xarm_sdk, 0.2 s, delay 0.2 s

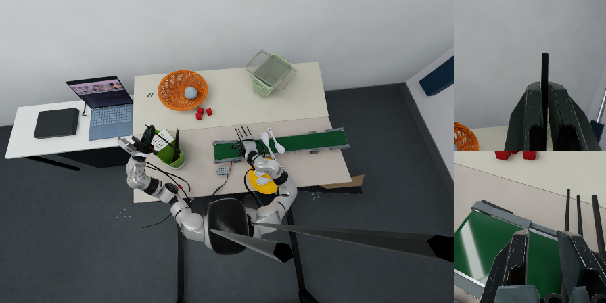R 352 -91 138, 76 37 -53, 39 -92 -8, 21. L 370 246 372, 73 -55 42, -68 -67 31, 5. Camera 53 -4 987, 30 -2 -95, -12 -99 -1
right.set_servo_cartesian([351.7, -91.1, 138.1, -171.2, -57.3, 15.9])
right.set_gripper_position(221)
left.set_servo_cartesian([369.6, 246.4, 371.7, 36.3, -59.0, 102.2])
left.set_gripper_position(51)

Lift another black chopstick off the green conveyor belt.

right.set_servo_cartesian([348.9, -108.0, 123.2, -174.8, -52.6, 16.3])
right.set_gripper_position(230)
left.set_servo_cartesian([358.4, 273.0, 372.9, 31.0, -59.9, 109.2])
left.set_gripper_position(0)
